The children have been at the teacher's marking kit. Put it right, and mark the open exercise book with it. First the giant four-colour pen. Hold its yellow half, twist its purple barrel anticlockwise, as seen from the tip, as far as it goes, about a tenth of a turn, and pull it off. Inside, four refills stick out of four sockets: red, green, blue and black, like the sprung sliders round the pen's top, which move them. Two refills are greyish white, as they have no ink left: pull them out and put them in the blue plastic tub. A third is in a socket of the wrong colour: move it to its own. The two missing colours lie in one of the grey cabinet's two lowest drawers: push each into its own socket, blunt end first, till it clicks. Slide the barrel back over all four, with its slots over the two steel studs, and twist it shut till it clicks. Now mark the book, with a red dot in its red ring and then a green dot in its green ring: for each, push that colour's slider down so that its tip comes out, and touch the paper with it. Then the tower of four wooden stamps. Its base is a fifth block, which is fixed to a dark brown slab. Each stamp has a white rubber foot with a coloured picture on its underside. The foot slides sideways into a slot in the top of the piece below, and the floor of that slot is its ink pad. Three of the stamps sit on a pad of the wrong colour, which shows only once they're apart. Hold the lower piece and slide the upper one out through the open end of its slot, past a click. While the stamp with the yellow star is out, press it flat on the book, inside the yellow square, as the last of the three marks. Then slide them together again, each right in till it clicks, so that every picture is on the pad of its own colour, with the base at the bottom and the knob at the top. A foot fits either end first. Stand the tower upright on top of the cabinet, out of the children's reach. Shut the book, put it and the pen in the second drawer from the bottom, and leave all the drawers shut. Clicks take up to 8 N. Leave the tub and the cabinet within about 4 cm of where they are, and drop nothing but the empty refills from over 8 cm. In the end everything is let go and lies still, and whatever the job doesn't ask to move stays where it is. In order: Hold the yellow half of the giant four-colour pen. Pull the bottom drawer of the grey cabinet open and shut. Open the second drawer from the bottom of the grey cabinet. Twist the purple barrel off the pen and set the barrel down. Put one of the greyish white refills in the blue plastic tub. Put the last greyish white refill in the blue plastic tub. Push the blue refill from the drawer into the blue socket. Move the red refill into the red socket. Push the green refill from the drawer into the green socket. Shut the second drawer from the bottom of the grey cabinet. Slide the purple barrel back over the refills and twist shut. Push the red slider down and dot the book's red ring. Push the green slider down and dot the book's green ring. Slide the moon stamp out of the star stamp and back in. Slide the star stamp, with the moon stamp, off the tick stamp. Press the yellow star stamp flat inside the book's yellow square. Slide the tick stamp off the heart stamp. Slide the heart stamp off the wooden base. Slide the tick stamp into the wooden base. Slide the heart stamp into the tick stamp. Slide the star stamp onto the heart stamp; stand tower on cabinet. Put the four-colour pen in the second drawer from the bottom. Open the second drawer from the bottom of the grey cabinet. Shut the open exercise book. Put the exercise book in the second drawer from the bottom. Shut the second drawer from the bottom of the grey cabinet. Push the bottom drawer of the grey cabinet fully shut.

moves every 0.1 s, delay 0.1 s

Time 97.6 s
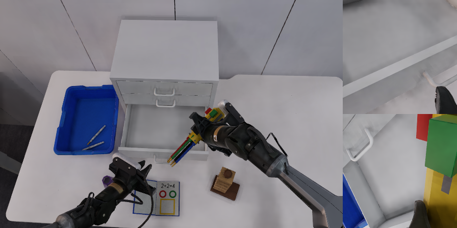C562 R521686330464582544564556448044 L476704312544557570586495450019

R495510513494500507490 L474531520497473508500
R495507509497500506490 L480521523497481507500
R494502505499500505490 L492507524499492504500
R494500503500500504490 L498502524500497502500
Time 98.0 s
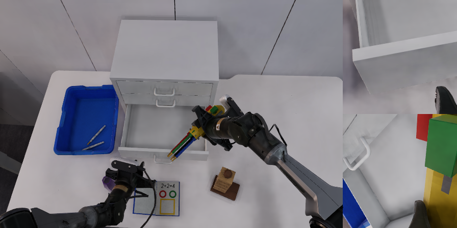C562 R521689334459582539561557444044 L468714318518560578597501477019

R494501501 L501501525
R495502501 L503502526
R495502500 L504502535
R495502500 L504500545
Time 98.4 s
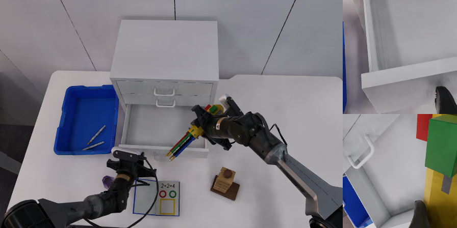C562 R521689335458582539561557445044 L468714326516560578597502478019

R496502500 L504499555
R498502500 L504499559500501500500
L504498560
L503498558
